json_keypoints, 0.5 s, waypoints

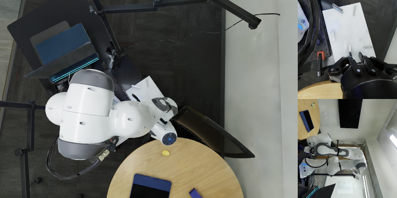R 175 243 55, -35 11 -93, 26 96 1, 33. Camera 162 189 1067, -10 6 -99, 57 82 -1
{"arm": {"points": [216.9, 230.0, 166.3, 168.3, 217.2, 54.2, 182.3, 268.4, 54.8]}}

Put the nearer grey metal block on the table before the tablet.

{"arm": {"points": [204.4, 213.5, 170.0, 159.9, 199.4, 56.4, 174.6, 250.2, 56.6]}}
